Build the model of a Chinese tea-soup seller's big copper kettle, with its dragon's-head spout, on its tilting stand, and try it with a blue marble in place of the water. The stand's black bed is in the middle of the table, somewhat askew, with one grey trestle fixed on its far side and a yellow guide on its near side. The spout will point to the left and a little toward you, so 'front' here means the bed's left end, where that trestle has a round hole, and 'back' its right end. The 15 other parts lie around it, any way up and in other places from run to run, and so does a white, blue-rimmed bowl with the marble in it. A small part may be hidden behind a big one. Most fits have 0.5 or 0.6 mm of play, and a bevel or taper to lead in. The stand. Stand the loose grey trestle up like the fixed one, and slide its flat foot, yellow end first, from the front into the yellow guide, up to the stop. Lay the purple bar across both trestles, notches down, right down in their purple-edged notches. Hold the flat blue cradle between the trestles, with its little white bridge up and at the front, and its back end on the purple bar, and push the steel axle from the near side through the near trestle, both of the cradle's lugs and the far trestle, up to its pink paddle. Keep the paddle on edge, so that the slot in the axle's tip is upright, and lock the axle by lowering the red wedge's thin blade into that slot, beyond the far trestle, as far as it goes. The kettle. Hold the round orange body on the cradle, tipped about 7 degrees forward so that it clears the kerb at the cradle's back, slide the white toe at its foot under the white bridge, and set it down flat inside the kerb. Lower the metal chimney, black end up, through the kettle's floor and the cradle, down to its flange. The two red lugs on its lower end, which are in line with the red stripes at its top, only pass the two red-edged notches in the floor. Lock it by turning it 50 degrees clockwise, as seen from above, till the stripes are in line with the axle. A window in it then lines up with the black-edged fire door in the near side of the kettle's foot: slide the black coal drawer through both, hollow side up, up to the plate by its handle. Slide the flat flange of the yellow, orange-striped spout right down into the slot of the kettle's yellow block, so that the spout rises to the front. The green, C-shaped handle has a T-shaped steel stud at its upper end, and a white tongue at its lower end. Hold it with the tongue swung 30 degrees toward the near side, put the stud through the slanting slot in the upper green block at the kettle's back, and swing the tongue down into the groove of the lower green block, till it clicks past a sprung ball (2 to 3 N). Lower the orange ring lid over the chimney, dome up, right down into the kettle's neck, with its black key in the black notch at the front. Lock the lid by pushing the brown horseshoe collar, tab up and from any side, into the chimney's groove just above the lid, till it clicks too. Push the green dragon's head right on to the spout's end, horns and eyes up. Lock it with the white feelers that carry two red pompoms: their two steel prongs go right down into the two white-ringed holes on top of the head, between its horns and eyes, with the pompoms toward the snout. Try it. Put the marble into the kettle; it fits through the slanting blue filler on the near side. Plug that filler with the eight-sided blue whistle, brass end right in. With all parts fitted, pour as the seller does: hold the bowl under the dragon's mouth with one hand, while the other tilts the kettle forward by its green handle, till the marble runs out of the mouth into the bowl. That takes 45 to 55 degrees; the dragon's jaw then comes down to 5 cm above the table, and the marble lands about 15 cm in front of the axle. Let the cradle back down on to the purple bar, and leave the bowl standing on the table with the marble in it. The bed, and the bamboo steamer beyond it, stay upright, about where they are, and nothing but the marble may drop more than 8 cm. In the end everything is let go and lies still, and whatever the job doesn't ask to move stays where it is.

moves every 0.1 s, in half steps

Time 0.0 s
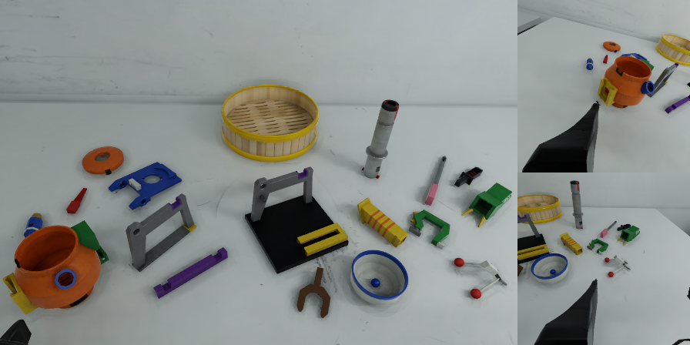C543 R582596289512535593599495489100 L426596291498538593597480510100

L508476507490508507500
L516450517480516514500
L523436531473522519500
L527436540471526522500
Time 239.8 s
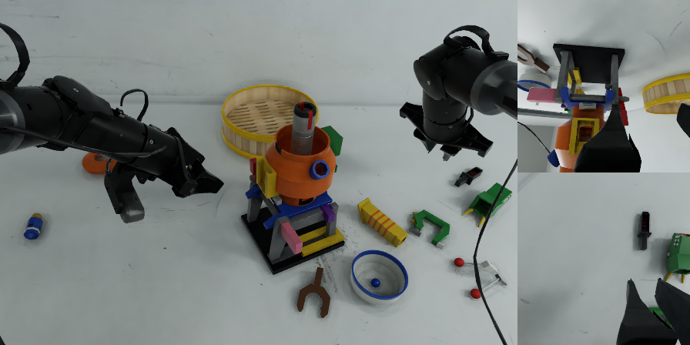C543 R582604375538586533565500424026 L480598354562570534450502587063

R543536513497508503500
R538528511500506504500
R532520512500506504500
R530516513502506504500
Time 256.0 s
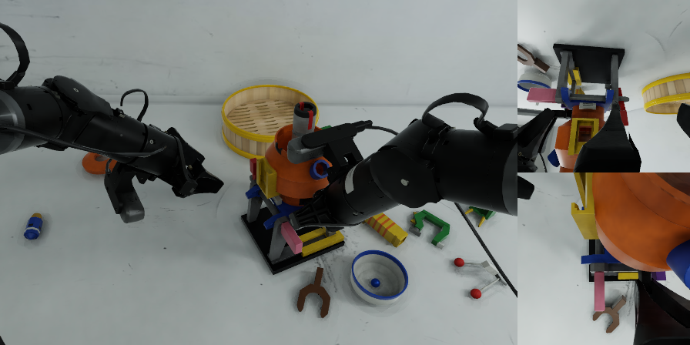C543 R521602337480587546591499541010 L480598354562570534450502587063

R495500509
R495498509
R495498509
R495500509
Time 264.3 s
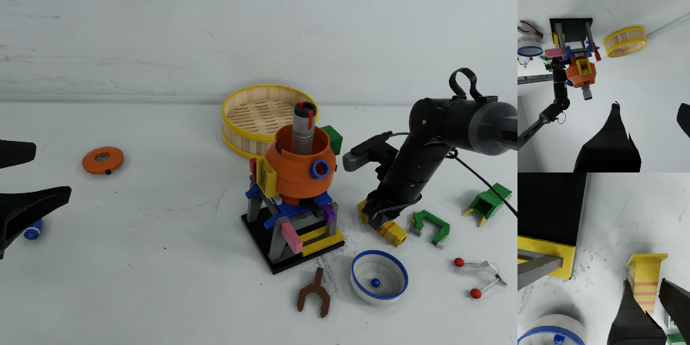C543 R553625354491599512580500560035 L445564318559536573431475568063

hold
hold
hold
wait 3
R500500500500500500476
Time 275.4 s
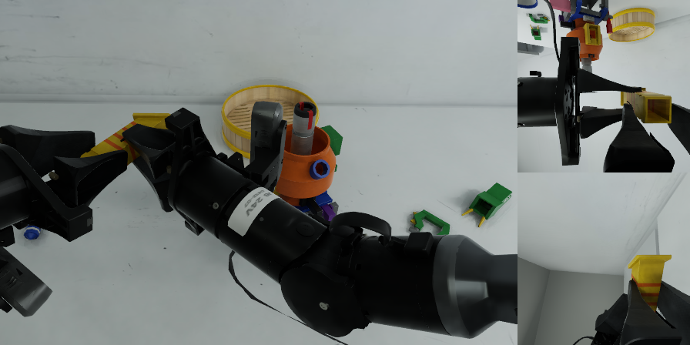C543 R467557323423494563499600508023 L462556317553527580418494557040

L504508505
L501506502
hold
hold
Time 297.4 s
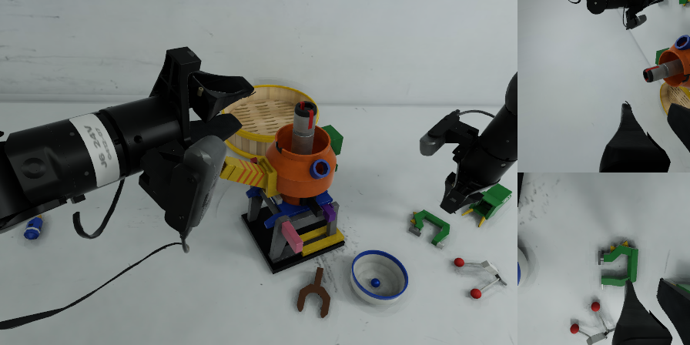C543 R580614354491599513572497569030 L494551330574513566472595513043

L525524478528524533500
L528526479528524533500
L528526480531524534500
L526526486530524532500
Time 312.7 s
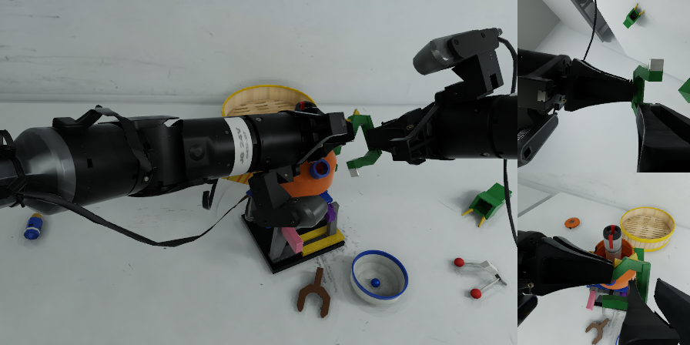C543 R534566338447554565581510558024 L524564336585523547451567556011

R525482469 L474492486
R524486471 L447488471
R521492473 L436486466
R490504463488494499500 L432490456501500502490
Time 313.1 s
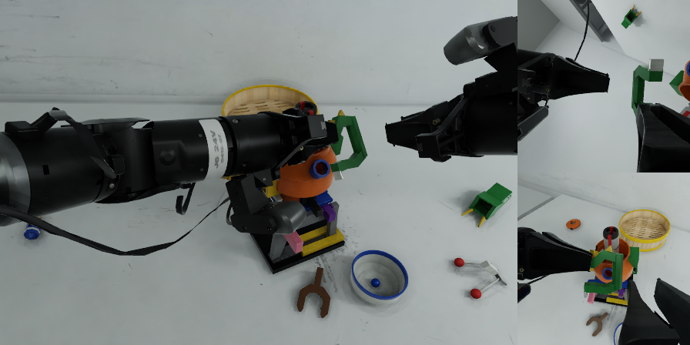C543 R537561333446554565581510558024 L517562332585524547450566556011

R461512452479490498500 L434498447502502504490
R445516448475486498500 L439502444
R443510443474486496500 L444512440504504505490
R447506441474488496500 L448520434506504508490
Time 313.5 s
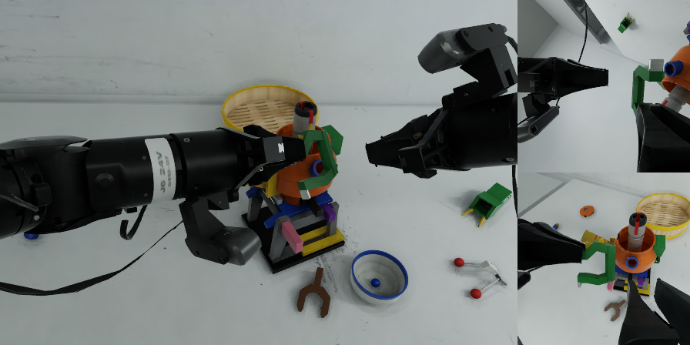C543 R529563325443562554577516562024 L508562323584525547449563558011

R455506444476490496500 L453524436509506509490
R459508439474494492505 L466534434514508516490
R464508440475496489505 L478540437517508519490
R473508451480498489500 L486538449516506517490
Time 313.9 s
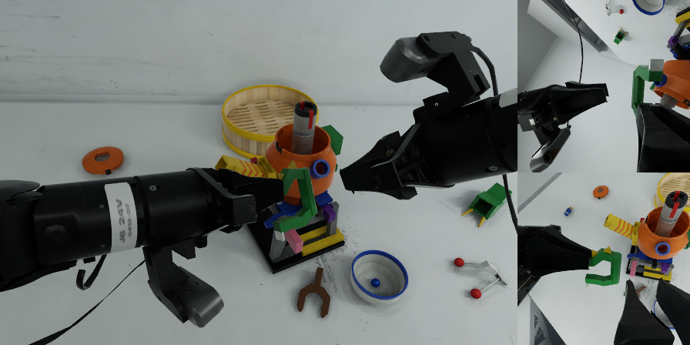C543 R522564316444571543575521563029 L503567313584528546446553566011

R483510457481502487500 L496538462515506518490
R484512461483502486500 L503534472512504517490
R486512465483504486500 L504532476512504517490
R490514474486504489500 L502526481508502514490
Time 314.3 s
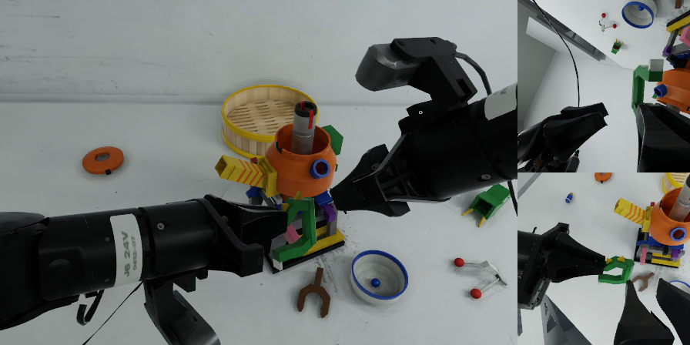C543 R519563309449577538577522560029 L504572308583533545444541572011

R494520481486504489500 L499518489505500506490
R493524485488504488500 L495510494
R494524487488506488500 L494506496
R495524489490506487500 L496506495
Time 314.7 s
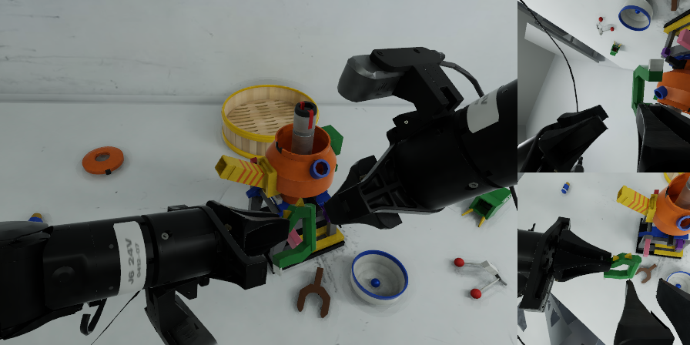C543 R517565307454582535579521557029 L504573307582533546444538573011

R495522489490506487500 L496506495
R492522488489504485500 L496506495
R496520491491504489500 L497504497
R498516496492502493500
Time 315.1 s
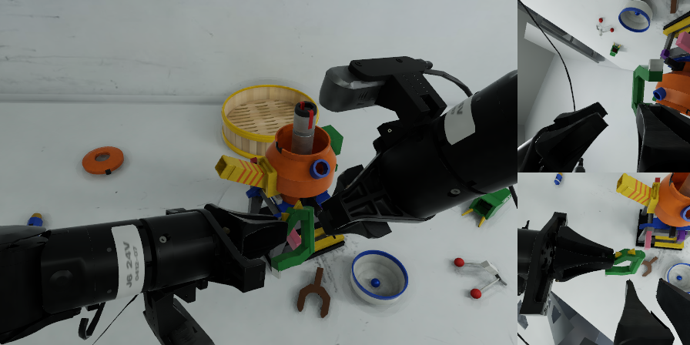C543 R516567305459585533582519554029 L503573307582534546444539573011

R502514499496500495500
R500512500
R500510500
R500510500
R500510500
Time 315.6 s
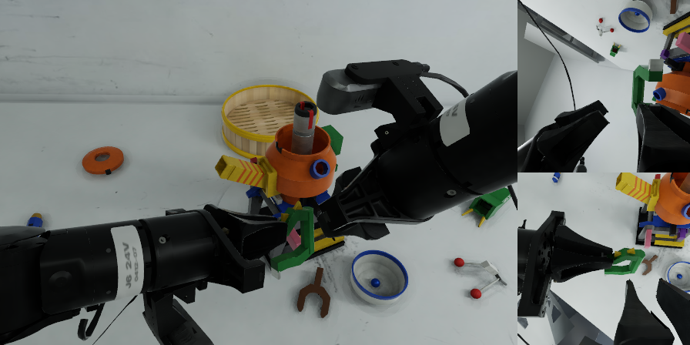C543 R516568305460586532582519553029 L503573307582534546444539573011

R502506499
R502504499
hold
hold
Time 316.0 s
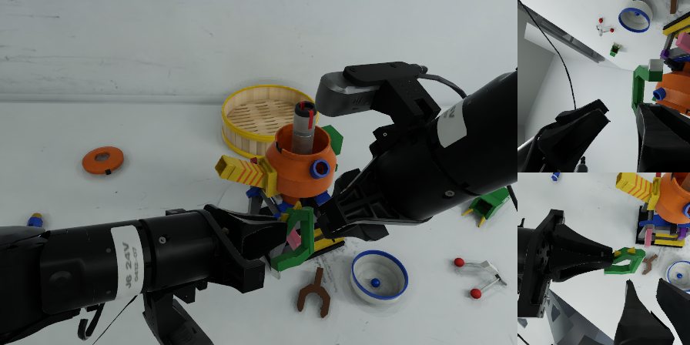C543 R516568305460586531582519554029 L503573307582534546444539573011

R495522509
R490538516
R487544519
R488530517
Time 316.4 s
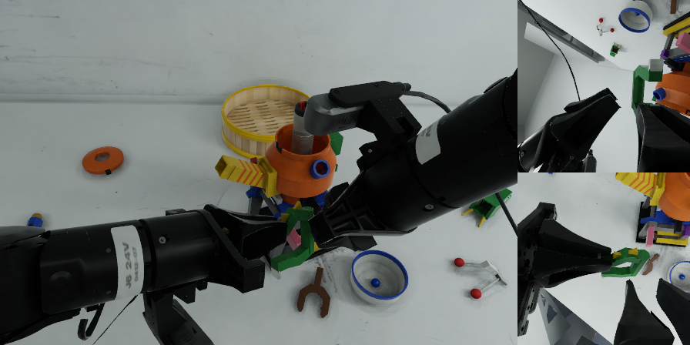C543 R515573306461587530582518554029 L503573307582534546444539573011

R486520513
R486518513
R486520513
R487518510
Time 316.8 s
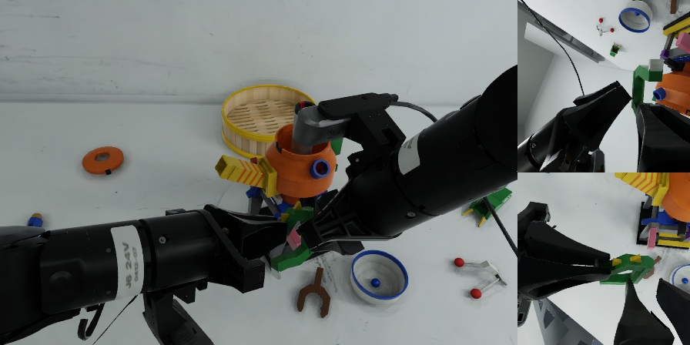C543 R514577308462587530582518554029 L503573307582534546444539573011

R486516508
R490508507503500503500
R490508507
R488510508
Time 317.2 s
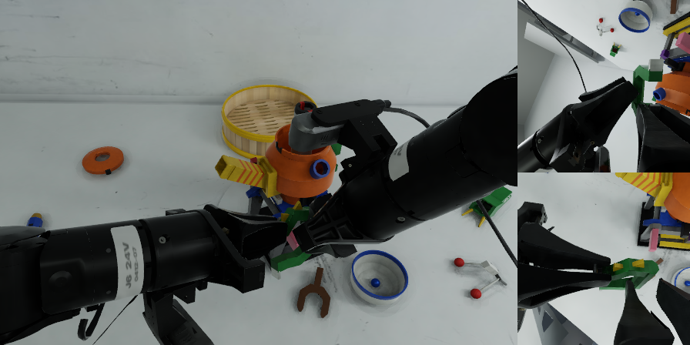C543 R513579309461587530582518554029 L503573307582534546444539573011

R488512508
R491508504
R493504503
R495500502
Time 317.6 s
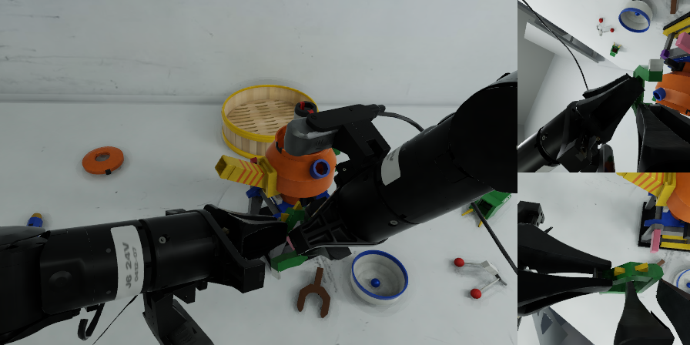C543 R512581309461587530582518554029 L503573307582534546444539573011

R495500502
R495500502
R496500502
hold
hold
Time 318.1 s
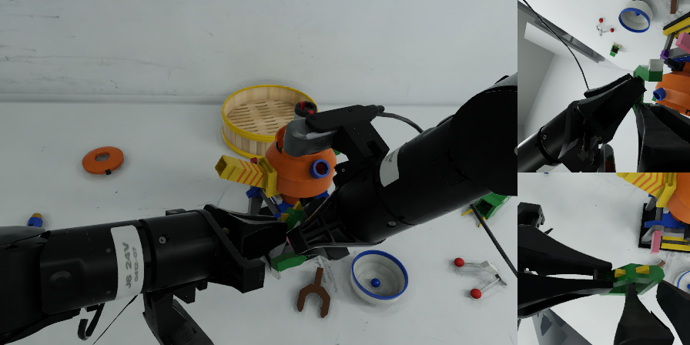C543 R512581310461587531582518554029 L503573307582534546444539573011

hold
hold
R500498500501500502477
R500498500500500500477
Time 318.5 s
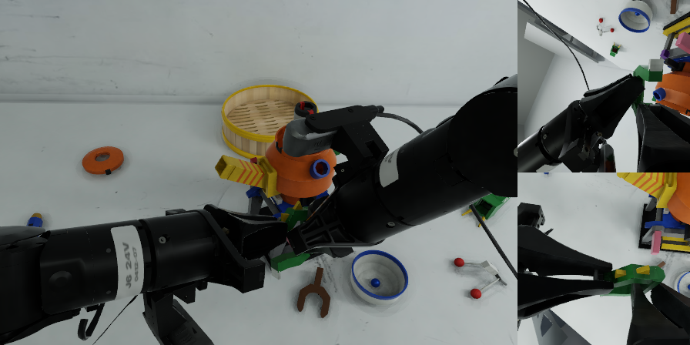C543 R512581310460586531582518554015 L503573307582534546443539573011

R500498500500500500490
R501498502500500500493
R501498502500500500493
R501498502500500500493
R500498500
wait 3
L500500500500500500521
L500500500500500500521
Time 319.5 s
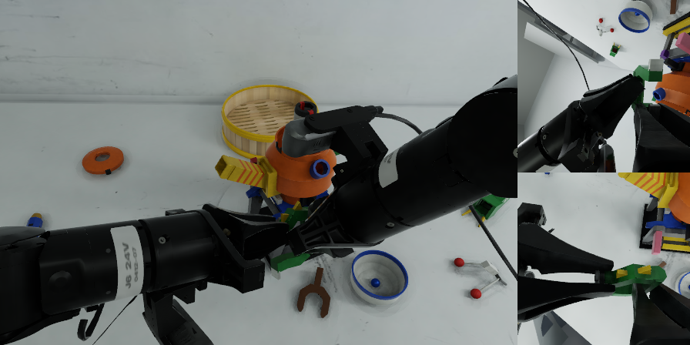C543 R511581309460586531582518554013 L503573307582534546443539573016

L500500500500500500515
hold
hold
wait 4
L489496494
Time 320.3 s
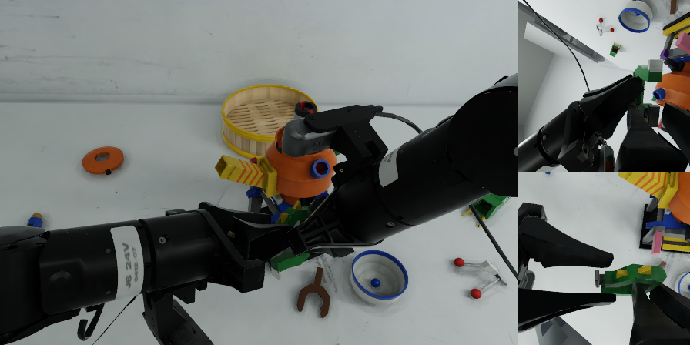C543 R511581309460586531582518555014 L503573307582533546444539572031

L475492489
L466490483
L463492477
R517476508 L468494477
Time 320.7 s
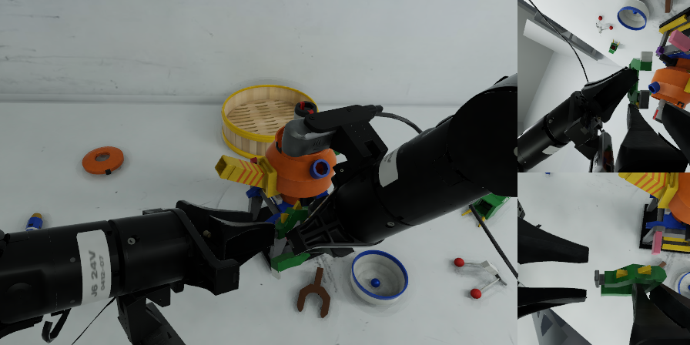C543 R512580310460586531582518555014 L498570305582532547443540572031

R532452516501504497490 L472496478
R542434520 L476498480
R545440536502504495490 L477494497495494498500
R547452551504504494490 L477492513490486493500
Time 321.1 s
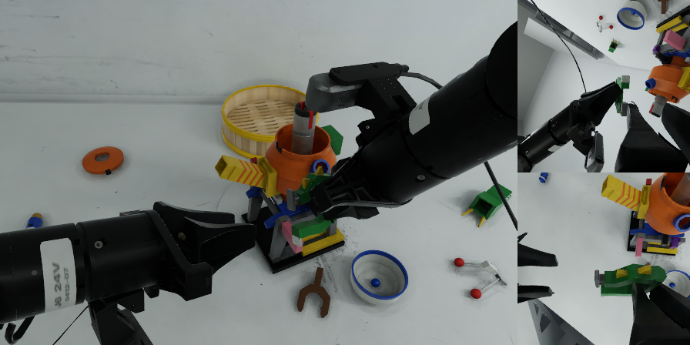C543 R518571315463587533584515553014 L494568303582532548443542570031

R548462562503504492490 L478490523488480488500
R533484542499502494490 L483494521492484493500
R532496547499502494490 L480492523493482490500
R537500556499502494490 L477488526492480486500
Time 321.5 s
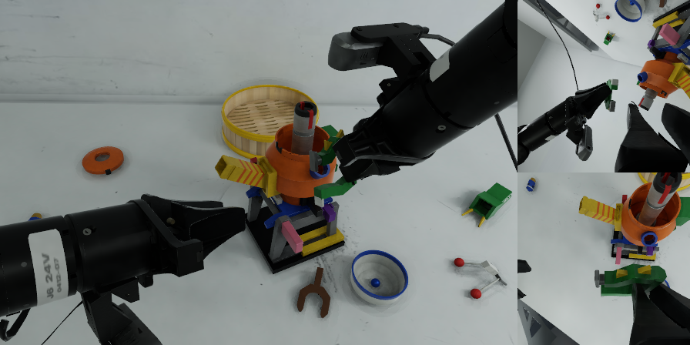C543 R524567324467588535585512551014 L491566306579529554439549563031

R543498570501504493490 L472486530488476483500
R531500549 L480492523493482490500
R532506547499502494490 L477492522491482489500
R538510555498502495490 L473492523490478487500
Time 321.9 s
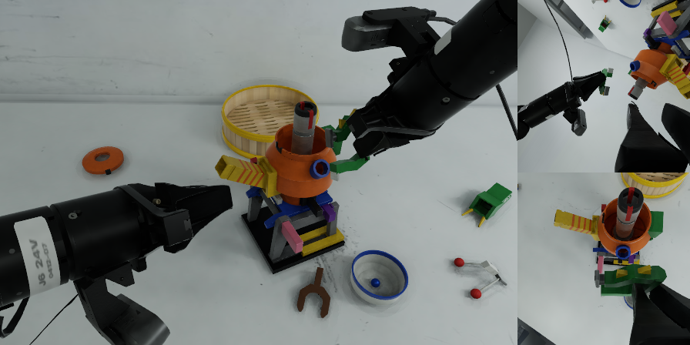C543 R530567333471589536587509549014 L488564310575526560437556554031

R546512567499502494490 L468488526488476483500
R534510546 L474494521492482488500
R536514545498502496490 L473496519491482489500
R541518552498502496490 L472496520490480487500
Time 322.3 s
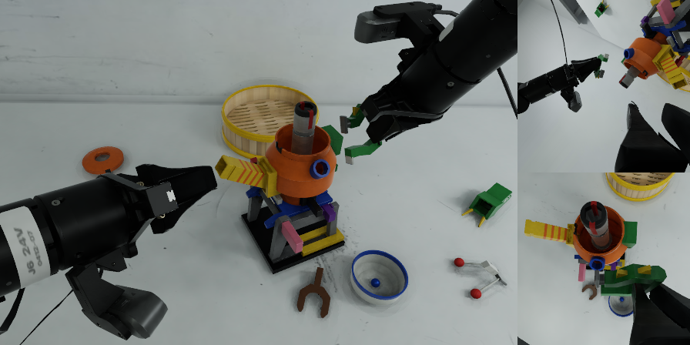C543 R536569343474590536588506548014 L484561313571523567437563545031

R549522563499504494490 L467492524488476483500
R535518543 L475496518490482487500
R536522541 L473498517490482487500
R543526546498502495490 L468498517489480485500
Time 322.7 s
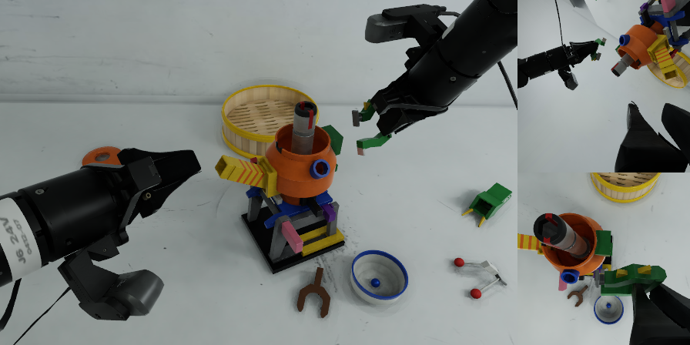C543 R542573351477590536589504546014 L480560316565521573438571535031

R553532559499504494490 L463496519488478483500
R538526540 L474498514491484489500
R533534538498504495490 L473500512490484487500
R530542546499504494490 L469500514488480483500
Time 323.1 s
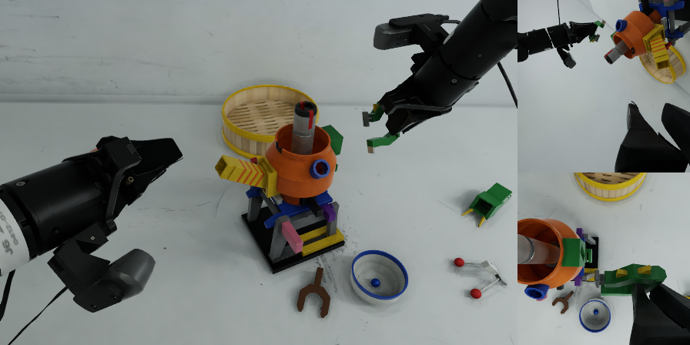C543 R548578357480592535590503544014 L476559318560520577441576526031

R534552555499506494490 L463498515486478480500
R500548533499506494490 L461500516486478480500
R463536510502504495490 L460502514485478481500
R438526495503504497490 L462504513485478481500
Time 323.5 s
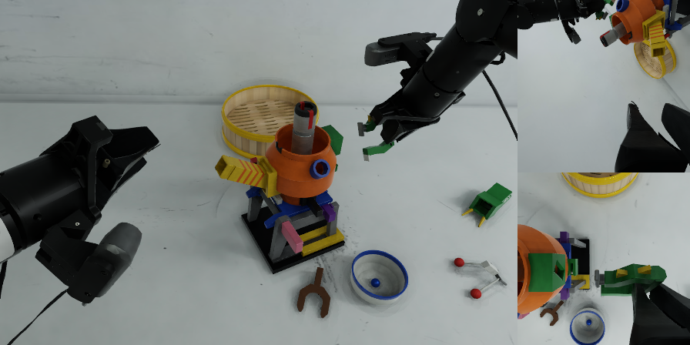C543 R548586362484593533591501541014 L469557321552519584449585512031

R448516493 L457506511482474475500
R474508496 L452508511479472472500
R494504501 L449512508478472471500
R503502503 L450514505477472469500
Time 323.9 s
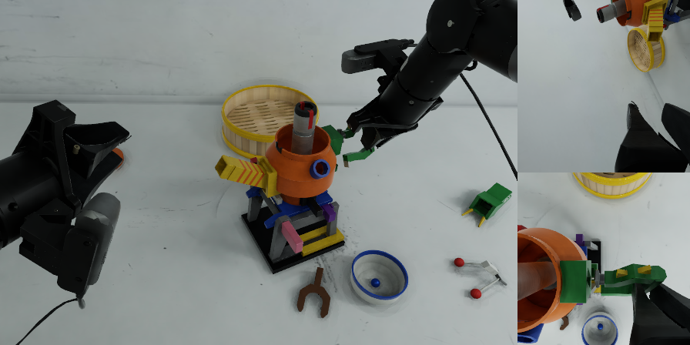C543 R542588361484593533591501542014 L462558322541521589462592496031

R503502503 L452516505476472467500
R503502503 L454518501475472465500
L457520498475474465500
L458522495475474465500
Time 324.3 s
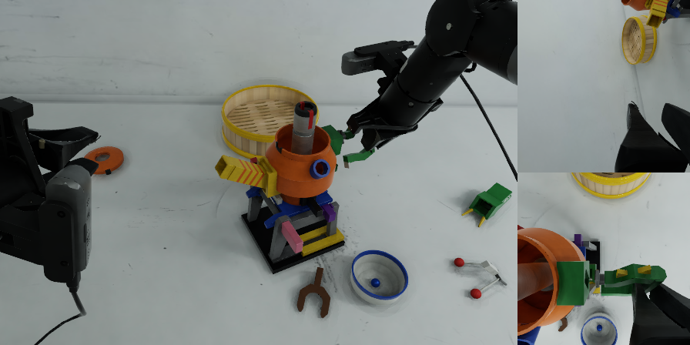C543 R542588361485593534591500541014 L455560322532525591482596480031

L462524493473476464500
L465526492473476464500
L469528490474478463500
L473526488475480465500
